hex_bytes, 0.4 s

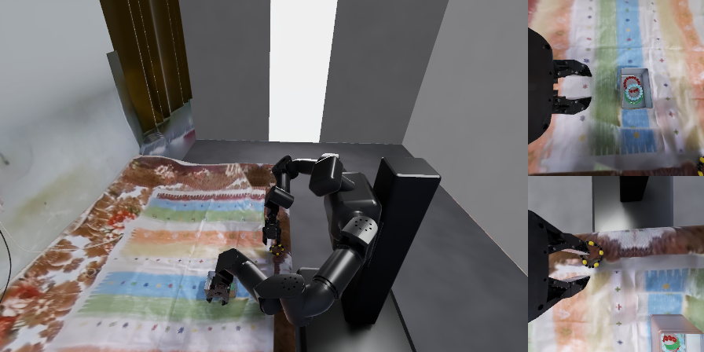R 43 1084 983, -1 100 -1, -100 0 7, 25. L -203 1030 614, -23 96 15, 97 24 -5, 16. Camera 1173, 0 54 84, 100 0 0

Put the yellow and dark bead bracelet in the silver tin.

7FA8058478097EE7FDB594B68706AC800800800CB1
